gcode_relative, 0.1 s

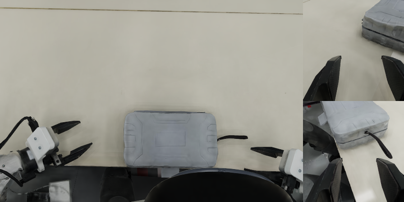R 152 -158 61, 28 85 -46, 95 -32 -2, 40. L 182 203 52, 56 -75 -36, -80 -60 0, 49. Camera 76 46 728, 27 2 -96, 7 -100 0

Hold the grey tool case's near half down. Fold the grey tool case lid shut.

T1 G91 G1 X0.5 Y0.4 Z0.3
T2 G91 G1 X-0.5 Y0.0 Z-0.2 A0.0 B0.0 C0.0 S50.3
